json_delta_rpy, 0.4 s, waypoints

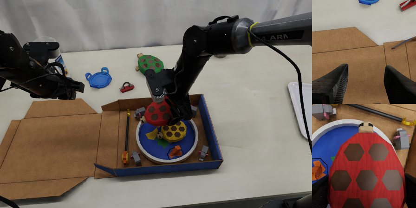R 280 -12 111, -4 32 -95, 97 24 3, 81. L 317 259 164, 40 -6 -92, -17 -99 -1, 44. Camera -49 37 548, 63 -4 -78, -9 -100 -2

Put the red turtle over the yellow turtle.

{"right": {"position": {"x": -26.4, "y": -0.6, "z": -12.1}, "rotation": {"roll": 0.0, "pitch": 1.7, "yaw": 6.4}, "grip": 0.75}, "left": {"rotation": {"roll": 0.1, "pitch": 0.0, "yaw": -0.1}}}
